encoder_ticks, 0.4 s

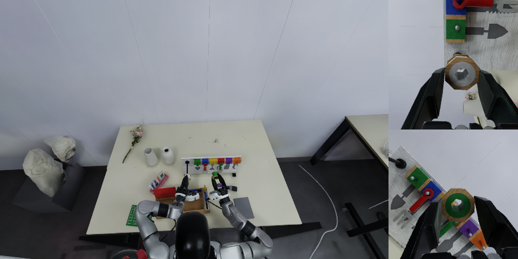R joints -24 -59 24 -36 7 18 -28, 340 -120 226, 91 30 29, 0 -70 71, 37. L joints -101 49 -95 -35 -54 68 64, 360 33 181, 96 -27 -2, -2 0 -100, 37. Camera -54 -19 1076, 65 0 -76, -4 -100 -3
1779,1377,2324,1634,2131,2248,1727,37,903,2602,964,1644,1438,2827,2782,37

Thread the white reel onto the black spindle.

1779,1377,2324,1634,2131,2248,1727,0,890,2603,944,1672,1467,2795,2746,0
